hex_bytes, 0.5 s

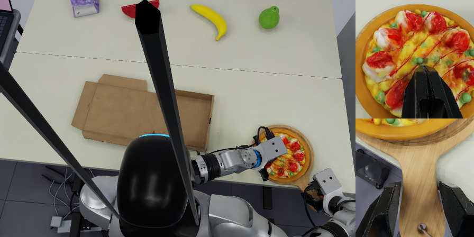R 382 914 175, -25 83 50, 91 2 42, 41. L 285 888 271, 74 62 24, 31 0 -95, 0. Camera 927, 0 91 40, 100 0 0

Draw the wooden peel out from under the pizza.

89191F86871980C940FFF81D7FC7FE815832808FFF
